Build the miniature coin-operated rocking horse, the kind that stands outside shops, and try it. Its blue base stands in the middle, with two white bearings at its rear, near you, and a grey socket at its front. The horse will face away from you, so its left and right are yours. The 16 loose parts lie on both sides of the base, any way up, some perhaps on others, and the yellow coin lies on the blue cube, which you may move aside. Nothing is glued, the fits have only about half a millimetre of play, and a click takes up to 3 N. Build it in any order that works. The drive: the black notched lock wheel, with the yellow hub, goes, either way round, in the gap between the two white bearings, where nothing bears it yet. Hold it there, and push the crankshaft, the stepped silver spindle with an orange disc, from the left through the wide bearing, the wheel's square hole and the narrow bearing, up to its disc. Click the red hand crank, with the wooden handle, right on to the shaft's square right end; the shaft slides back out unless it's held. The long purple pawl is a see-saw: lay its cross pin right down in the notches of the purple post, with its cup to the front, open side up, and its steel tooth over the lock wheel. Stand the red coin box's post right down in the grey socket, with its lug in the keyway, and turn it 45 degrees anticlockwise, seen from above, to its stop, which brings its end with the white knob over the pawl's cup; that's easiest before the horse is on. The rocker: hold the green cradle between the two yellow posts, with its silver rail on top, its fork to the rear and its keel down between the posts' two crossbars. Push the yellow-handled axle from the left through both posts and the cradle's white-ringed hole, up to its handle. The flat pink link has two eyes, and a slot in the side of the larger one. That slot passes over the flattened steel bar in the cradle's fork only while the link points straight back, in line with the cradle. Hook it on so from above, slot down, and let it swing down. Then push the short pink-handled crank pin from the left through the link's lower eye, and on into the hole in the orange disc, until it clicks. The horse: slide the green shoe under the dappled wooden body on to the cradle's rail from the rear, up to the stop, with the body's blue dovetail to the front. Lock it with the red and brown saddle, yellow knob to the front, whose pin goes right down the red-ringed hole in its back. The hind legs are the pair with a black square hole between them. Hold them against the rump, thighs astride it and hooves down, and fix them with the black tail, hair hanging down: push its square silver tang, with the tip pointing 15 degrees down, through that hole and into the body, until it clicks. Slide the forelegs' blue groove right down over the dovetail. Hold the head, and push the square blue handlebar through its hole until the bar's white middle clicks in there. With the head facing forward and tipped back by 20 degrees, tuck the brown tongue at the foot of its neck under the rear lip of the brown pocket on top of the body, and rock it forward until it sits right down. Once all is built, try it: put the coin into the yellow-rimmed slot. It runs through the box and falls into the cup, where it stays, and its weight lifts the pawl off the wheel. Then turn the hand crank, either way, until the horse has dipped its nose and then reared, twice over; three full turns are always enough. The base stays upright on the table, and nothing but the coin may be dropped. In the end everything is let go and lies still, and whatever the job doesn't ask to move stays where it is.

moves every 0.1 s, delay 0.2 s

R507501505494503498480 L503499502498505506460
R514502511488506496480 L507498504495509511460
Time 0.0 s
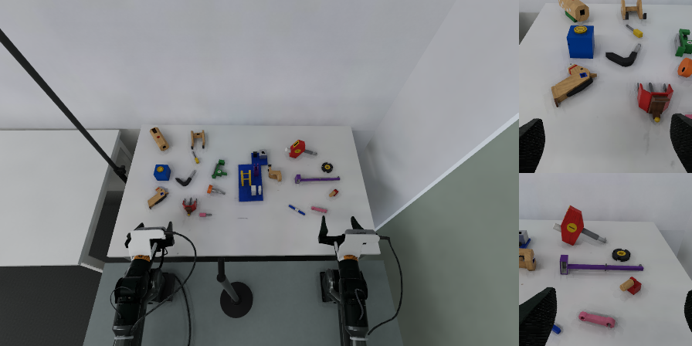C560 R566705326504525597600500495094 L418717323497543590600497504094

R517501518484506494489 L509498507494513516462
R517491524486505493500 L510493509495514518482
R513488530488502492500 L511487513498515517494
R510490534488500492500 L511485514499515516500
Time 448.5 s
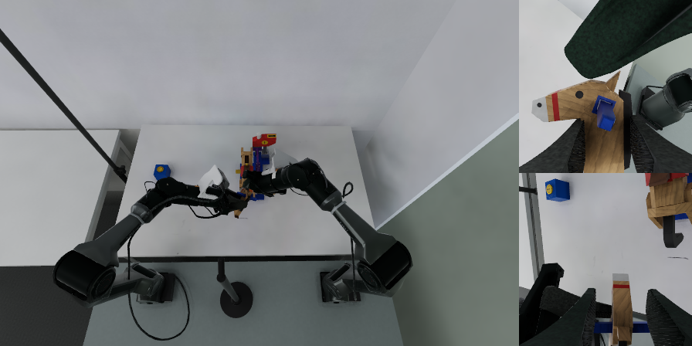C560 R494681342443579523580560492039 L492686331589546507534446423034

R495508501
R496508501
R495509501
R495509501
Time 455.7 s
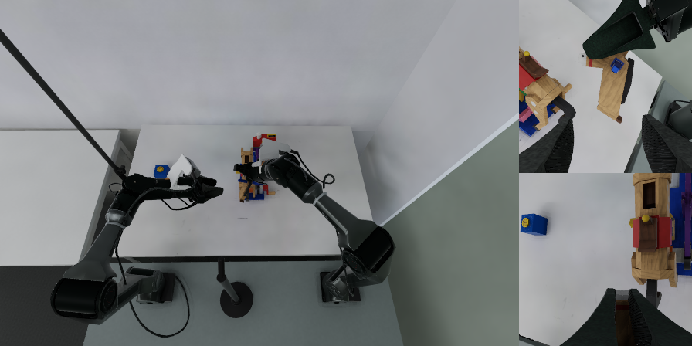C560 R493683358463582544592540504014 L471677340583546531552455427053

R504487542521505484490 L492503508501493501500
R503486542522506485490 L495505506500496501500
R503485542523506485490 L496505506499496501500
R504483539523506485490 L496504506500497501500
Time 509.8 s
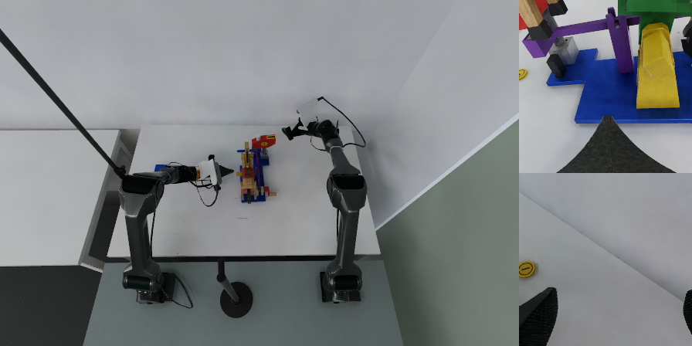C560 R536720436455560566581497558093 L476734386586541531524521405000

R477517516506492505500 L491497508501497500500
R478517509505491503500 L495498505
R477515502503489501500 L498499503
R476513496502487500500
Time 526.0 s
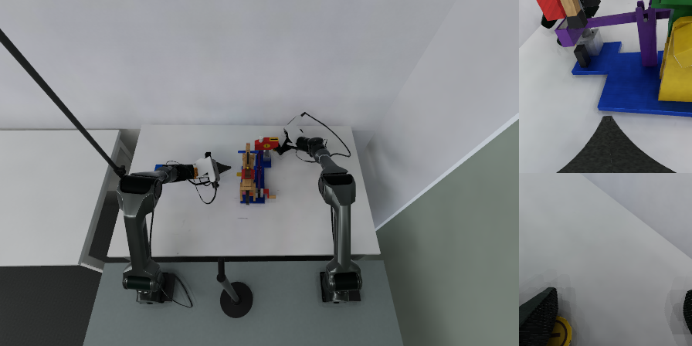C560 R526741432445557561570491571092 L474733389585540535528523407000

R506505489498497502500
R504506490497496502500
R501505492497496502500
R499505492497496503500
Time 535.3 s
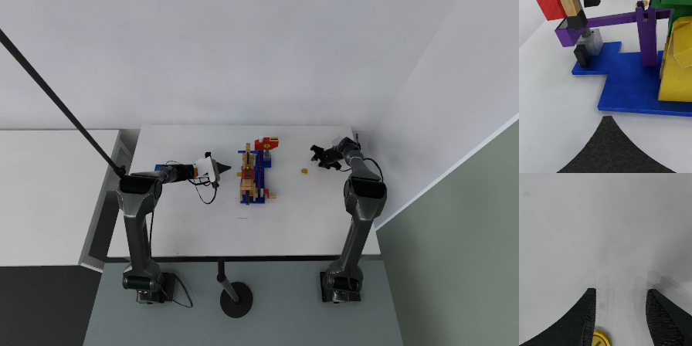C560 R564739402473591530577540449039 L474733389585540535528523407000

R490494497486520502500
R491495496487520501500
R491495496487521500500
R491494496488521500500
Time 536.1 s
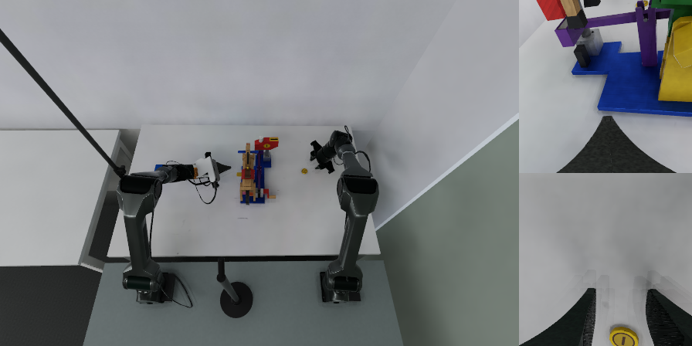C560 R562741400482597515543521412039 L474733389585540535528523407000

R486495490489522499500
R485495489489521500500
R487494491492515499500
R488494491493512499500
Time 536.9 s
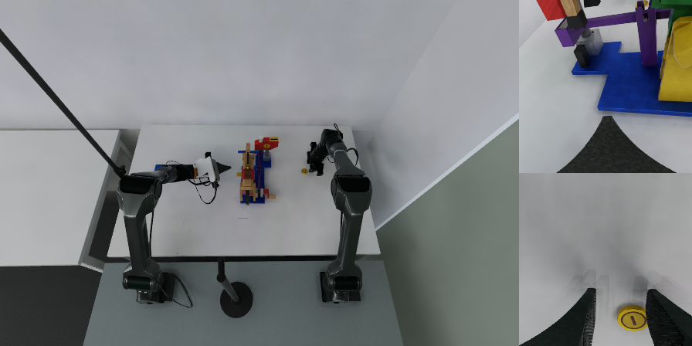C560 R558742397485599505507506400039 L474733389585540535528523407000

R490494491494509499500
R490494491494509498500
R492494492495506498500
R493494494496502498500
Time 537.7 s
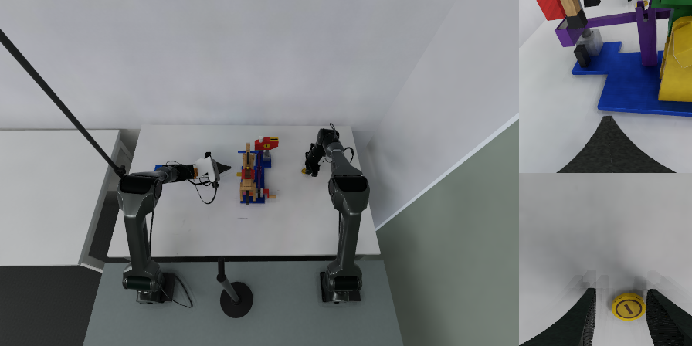C560 R556742395486599501494500400039 L474733389585540535528523407000

R496494496
R497496497
R498497499
R500497500
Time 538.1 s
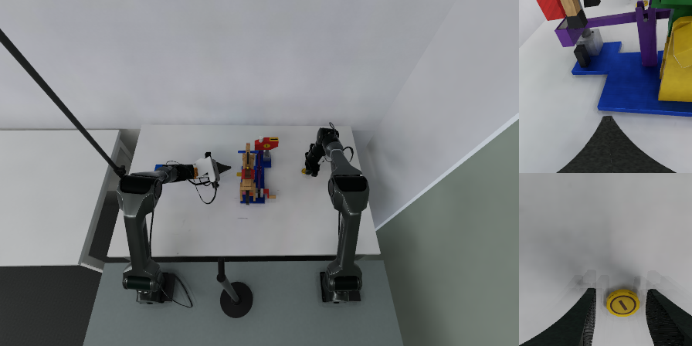C560 R555741394487599499494498400039 L474733389585540535528523407000

R500497500
R501498500
hold
hold
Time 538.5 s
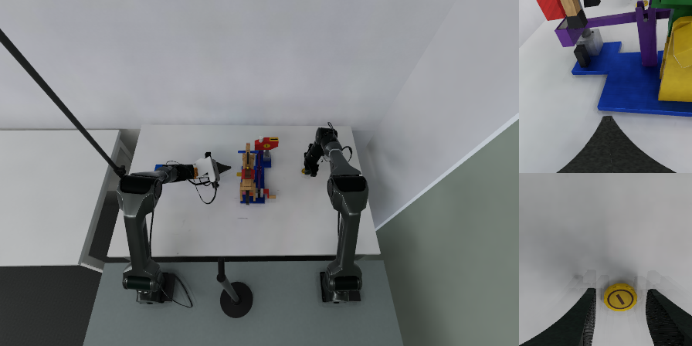C560 R554741394487599499495498400039 L474733389585540535528523407000

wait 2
R500503500
R500505500
R500507499
R500510499
R500511500
R500511501
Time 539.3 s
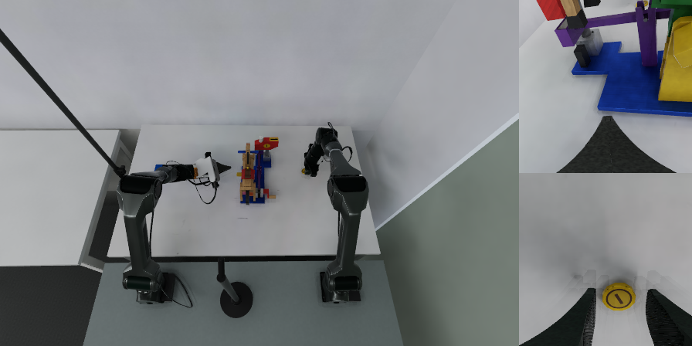C560 R554741393487599498495497400039 L474733389585540535528523407000

R499509502
R499508501
R499507501
R499507501
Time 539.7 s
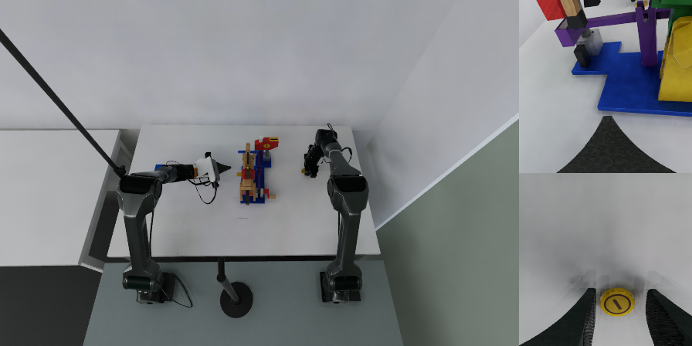C560 R555742393487599499494498400039 L474733389585540535528523407000

R499507501
R499507501
R499506500
R499504500
R499502500
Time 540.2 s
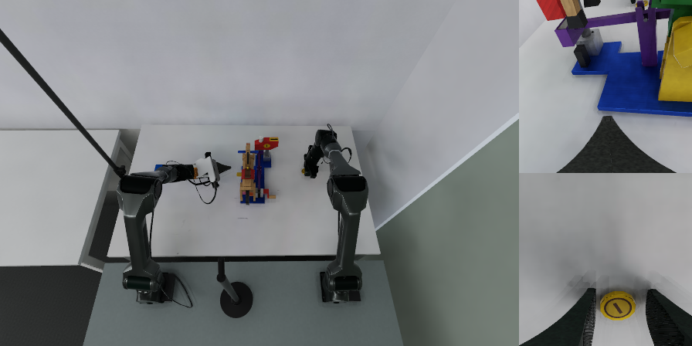C560 R555744393487599498494498400039 L474733389585540535528523407000

hold
hold
hold
R500500500500500500462
R500500500500500500462
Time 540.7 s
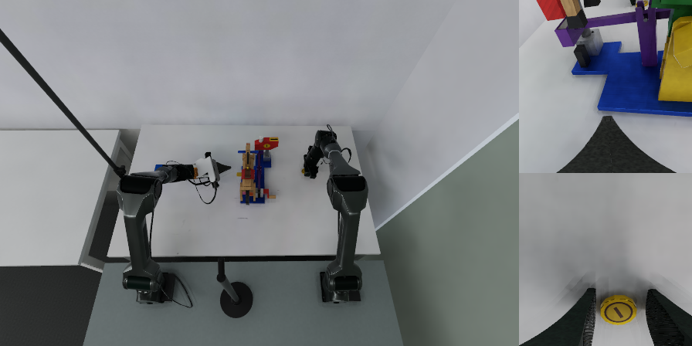C560 R555744393487599498494498400039 L474733389585540535528523407000

R500500500500500500476
R500500500500500500477
R500500500500500500477
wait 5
R500493500502500500490
R500486500505500500490
R500482500506500500490
R500477502507500500490
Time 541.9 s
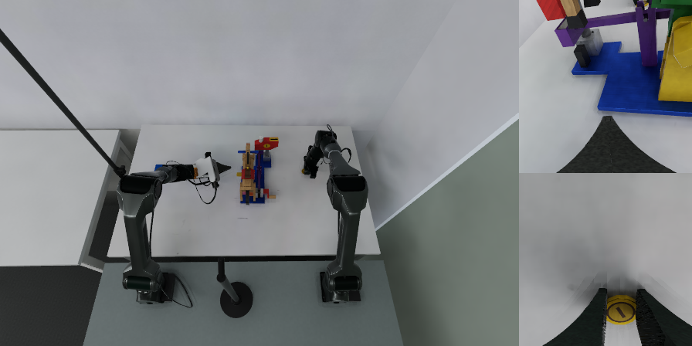C560 R555744393487599499494498400024 L474733389585540535528523407000

R500482503506500500490
R500488502504500500490
R501493502
R501495502
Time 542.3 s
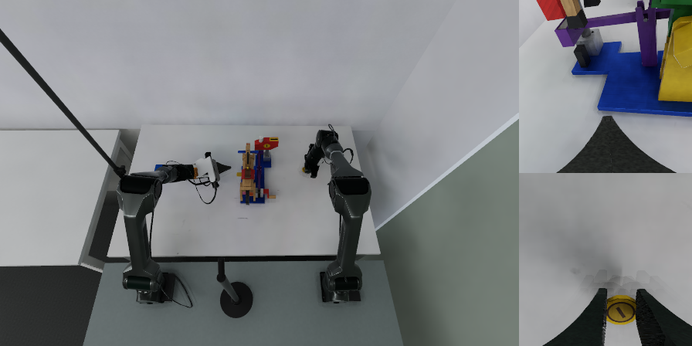C560 R554739393487599504494503400024 L474733389585540535528523407000

R501495502
R501495502
R501495502
R500497502
hold
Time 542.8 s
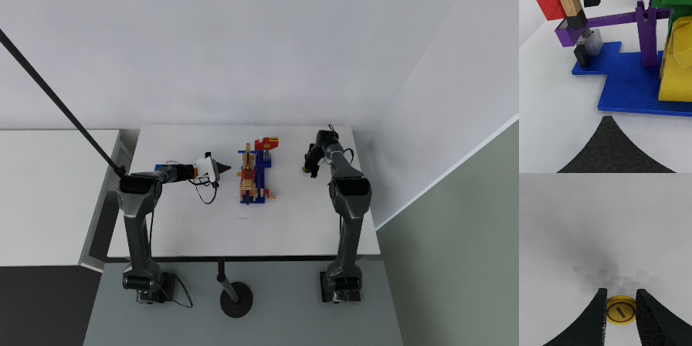C560 R554738393487599505494504400024 L474733389585540535528523407000

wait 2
R494493508506495502490 L497492508499497499540
R487487516513491503490 L495485516498495497540
R482480522518487503490 L492479522497493495539
R479478524519486504490 L491476524497492494519
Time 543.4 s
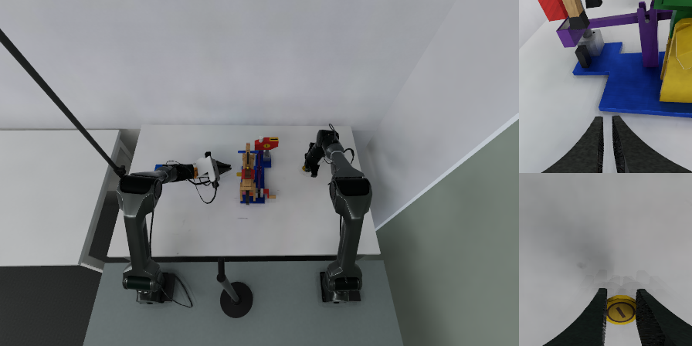C560 R554737395486599510498510400024 L473732390585539536530521407031

R478475524520486503490 L492474523497492494506
R479474525521486503490 L493472523498492494500
R480472525522487502490 L494469523498492494500
R481470526523488501490 L494467523498492493500
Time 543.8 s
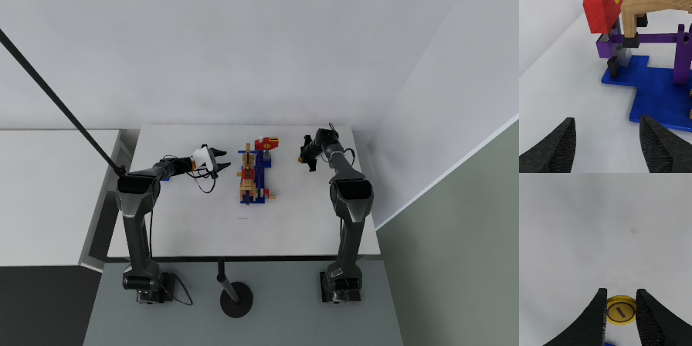C560 R548730402480594527513529405024 L471726398584536541538516409050

R481468525524488500490 L496464522498493493500
R481467525524488500490 L497463521498493493500
R482466524525489499490 L500461519499493492500
R483466524526490498490 L502461518499494492500
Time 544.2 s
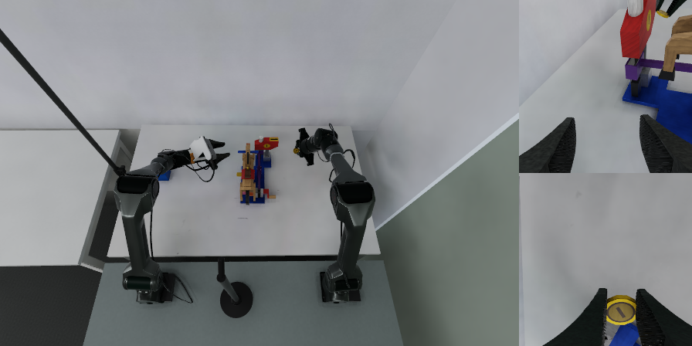C560 R542722408475587543527549417024 L471718404584531545545509411050

R484468523526491496490 L503460517499494492500
R485468522527492495490 L504458516499494491500
R488472520526493493490 L505461513499495492500
R491474519526494492490 L504465512499495493500
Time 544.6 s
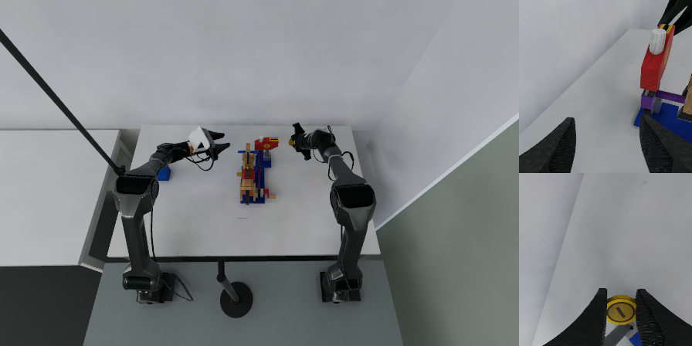C560 R536715412471576558540564435024 L472709409584527548549502413050

R497479517526497489490 L503473508500496496500
R501484515525499486490 L502480506501497498500
R504486512525500484490 L501484505502497499500
R504486510524499483490 L501487504503497499500
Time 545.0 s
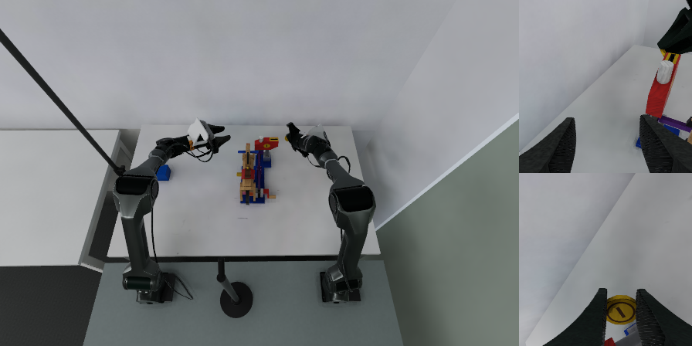C560 R533712415474566571552571453024 L472704411584524549551497414050

R502483508524497482490 L501488504503497500500
R500479507524496482490 L501488503503497500500
R498474506525495482490 L500489503502498500500
R497471505525495481490 L500492502
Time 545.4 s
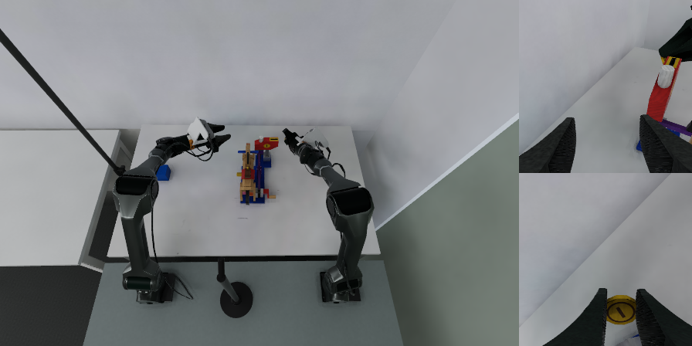C560 R533714414481557580567567468024 L473703411584523550551498414050

R498469504525495481490 L500496502
R499468504524496480490 L500498502
R501467503523498480490
R501466502522498479490
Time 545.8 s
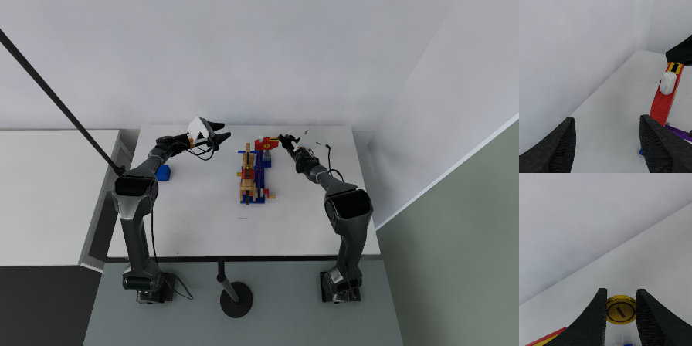C560 R531711412484547587582556485024 L473701412583523551552499415050

R502466501521499479490
R503466501521500479490
R502466500520501478490
R501467500520502478490
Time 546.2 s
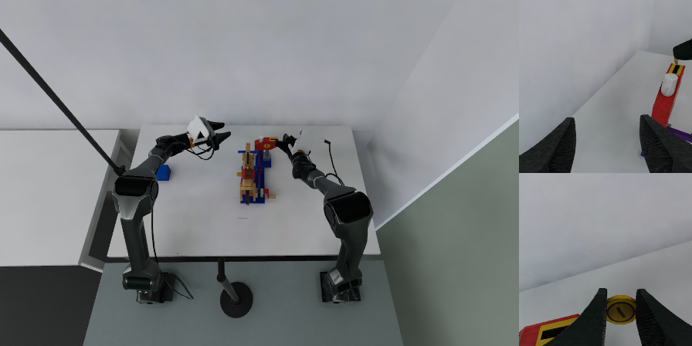C560 R530706410487538592593537498024 L473700412583522551552500415050

R496470500517503481490
R491474501515504485490
R489479502512504491490
R489482504510505495490
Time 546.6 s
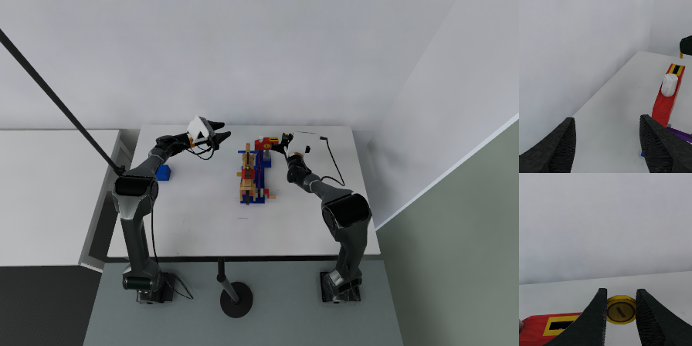C560 R528703408492530595599516503024 L473700412583522551552500415050

R489485506508505497490
R490487507507505498490
R492489507507504498490
R494489507507504498490
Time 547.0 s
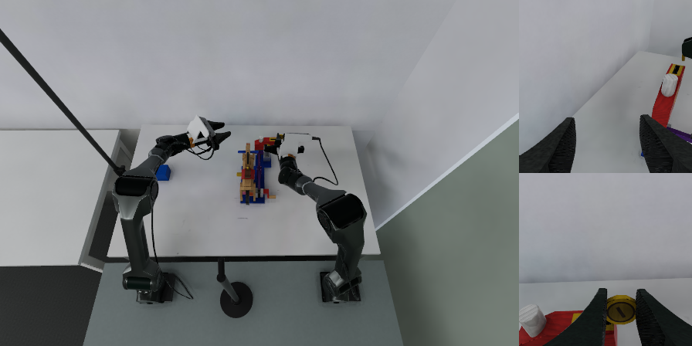C560 R522702407494529596599512502024 L473700412583522551552500415050

R497488507508504498490
R497488507508504498490
R497488507507504499490
R498487507507503499490
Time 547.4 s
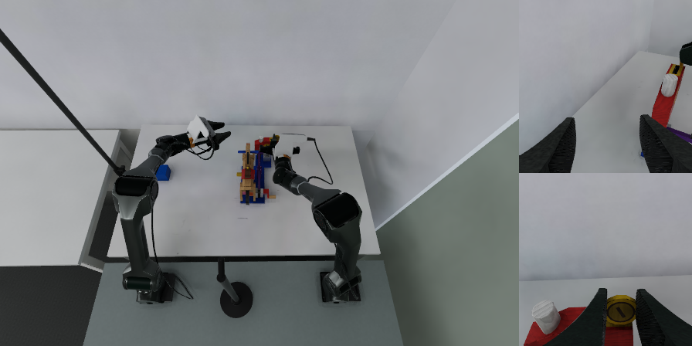C560 R519703407496529596599512501024 L473700412583522551552499415050

R497487506507503498490
R497488506507503498490
R498488506507503498490
R500488506507503498490
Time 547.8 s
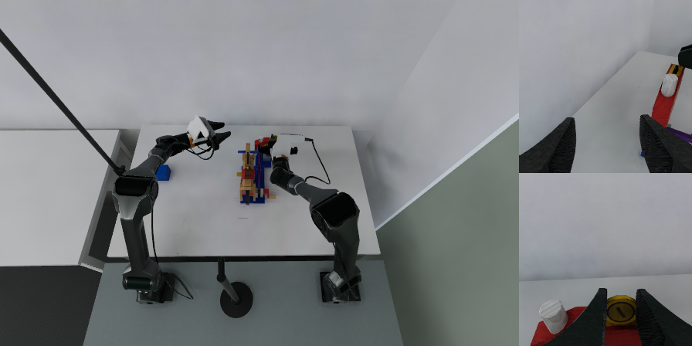C560 R517703407496529596599512500024 L473700412583522551552499415050

R502488506507503498490
R503488507507503498490
R503488507507503498490
R503488507507502498490
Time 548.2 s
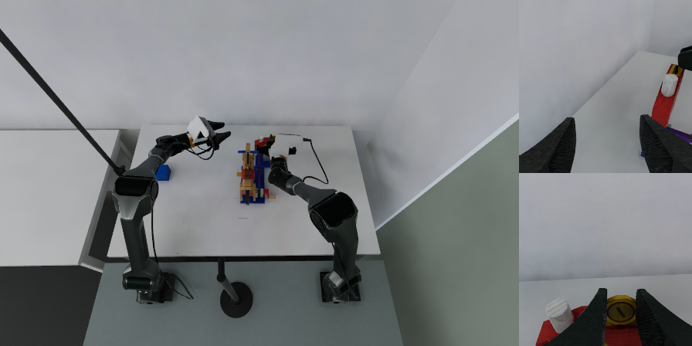C560 R517703407497529596599512500024 L473700412583522551552499415050

R502489505506502499490
R501490503505501499490
R500493502503500499490
R500497501
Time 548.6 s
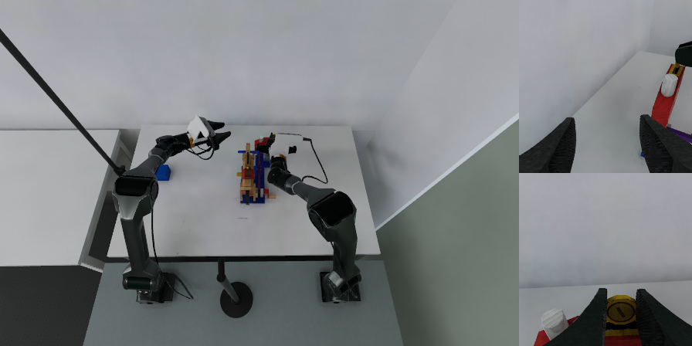C560 R518701408500525597599510498024 L473700412583522551552499415050

hold
hold
hold
hold
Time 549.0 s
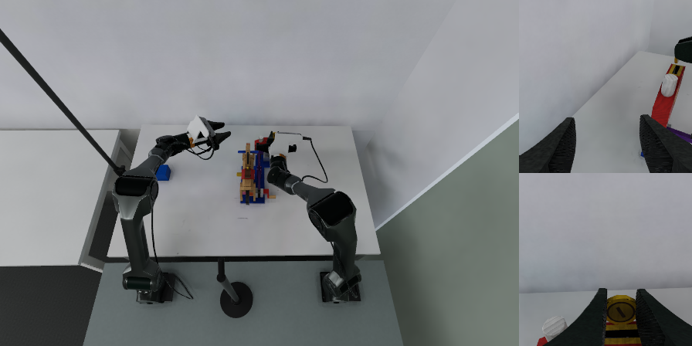C560 R517701409499523597600509499024 L473700412583522551552499415050

R501502499
R501504499500501501490
R501506499
R501508498
R500508498
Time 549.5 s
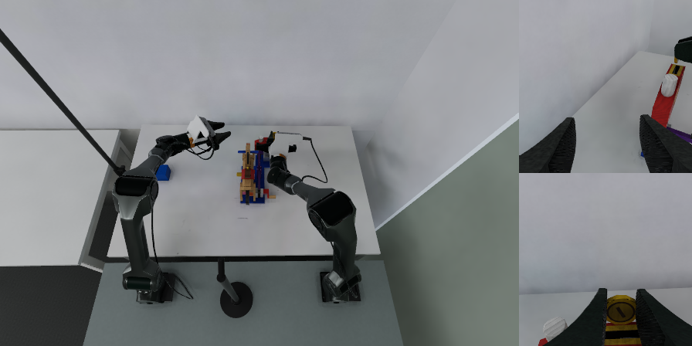C560 R517701409499523597599510498024 L473700412583522551552499415050

R500508497
R500506497
R499505497
R499503498
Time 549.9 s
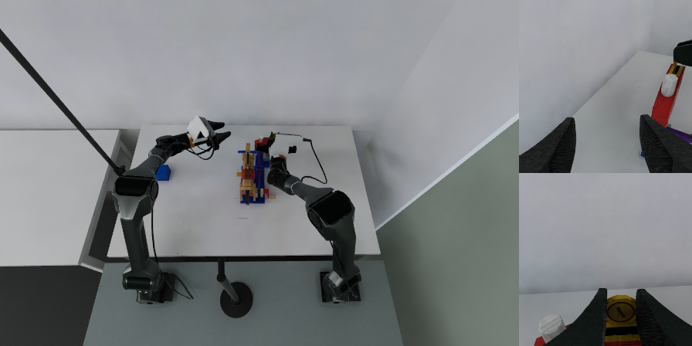C560 R518702409500523597599511498024 L473700412583522551552499415050

R499503498
R500503498
R500503498
R500503498
R500502499
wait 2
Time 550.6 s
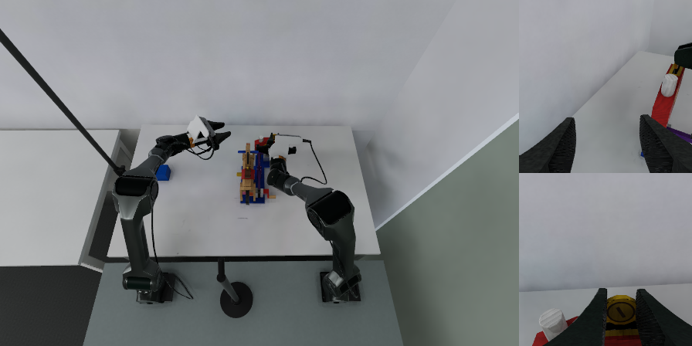C560 R517703408500523597599510498024 L473700412583522551552499415050

hold
R500501500
R500501500
R500502500
R500502500
R500502500
R500502500
R500502500
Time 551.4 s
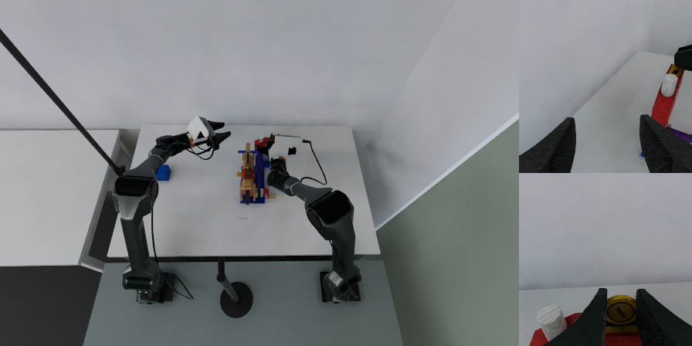C560 R518704408500524597599510498024 L473700412583522551552499415050

R500502500
R500502500
R500502500
hold
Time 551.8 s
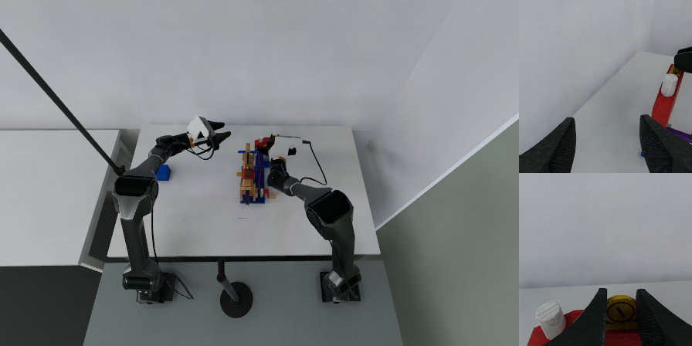C560 R518705408500524597599510498024 L473700412583522551552499415050

hold
hold
hold
R500500500501501500515
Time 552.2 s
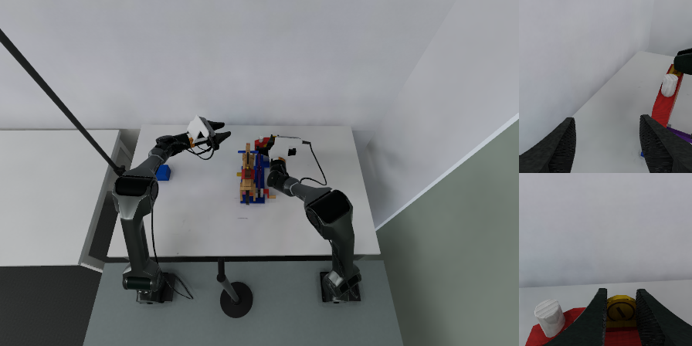C560 R518705408500523597599510498024 L473700412583522551552499415050

R500500500501501500515
R500500500501500500513
hold
hold
hold
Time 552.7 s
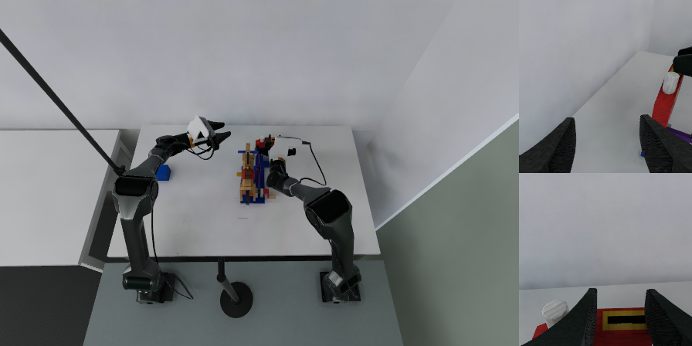C560 R517705408500522597599510498038 L473700412583522551552499415050

hold
hold
hold
hold
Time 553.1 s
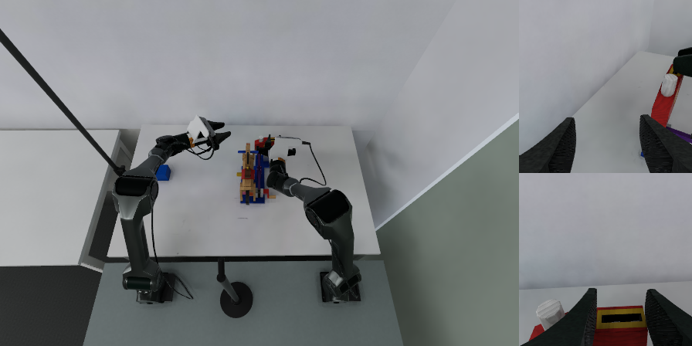C560 R517705408500522597599510498038 L473700412583522551552499415050

hold
hold
R505496499
R510493498
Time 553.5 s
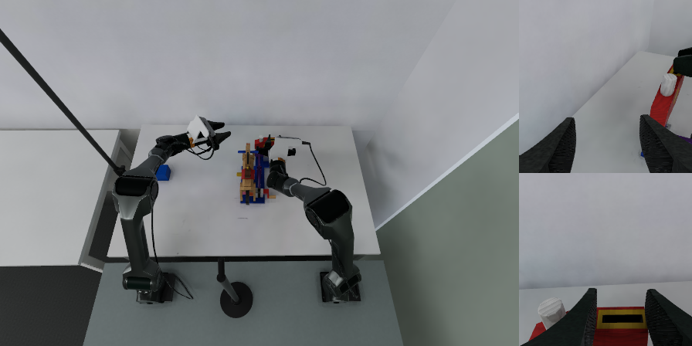C560 R517705408500522597599510498038 L473700412583522551552499415050

R515492497
R518491496
R516494492
R514497489
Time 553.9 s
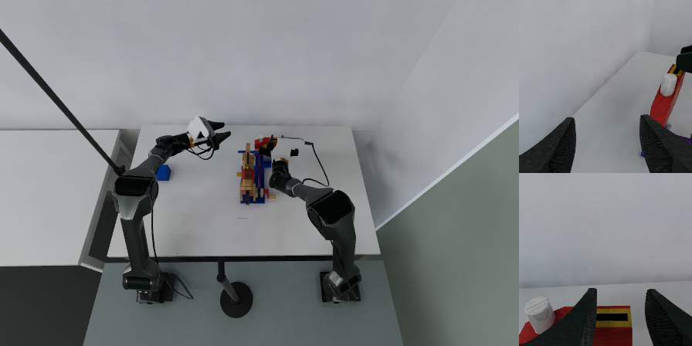C560 R521704407501522598600509497038 L473700412583522551552499415050

R509502488
R506504489
R504506493
R503505497
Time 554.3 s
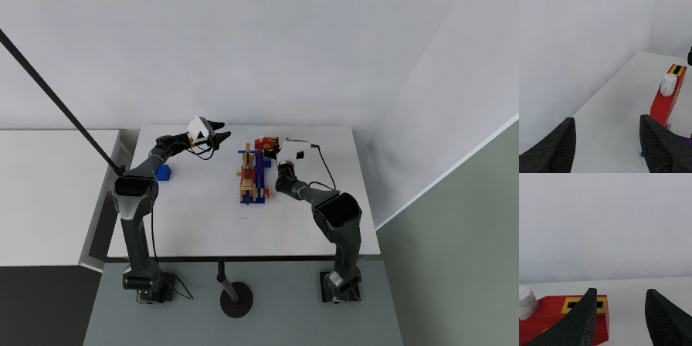C560 R525706403500524597600509498038 L473700412583522551552499415050

R501504499
R501506500
R501507501
R501507502
